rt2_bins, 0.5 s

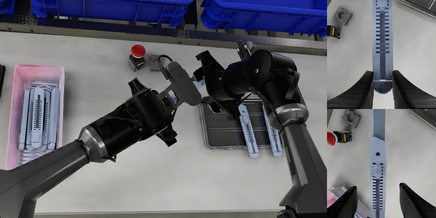R 375 -236 209, 39 25 -89, -74 -49 -46, 44. L 344 -145 173, 45 -25 -86, -81 -51 -27, 21. Camera 5 0 875, 43 -20 -88, -10 -98 18

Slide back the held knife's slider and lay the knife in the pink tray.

0 124 119 153 164 73 140 143 129 138 147 75 164 115 255
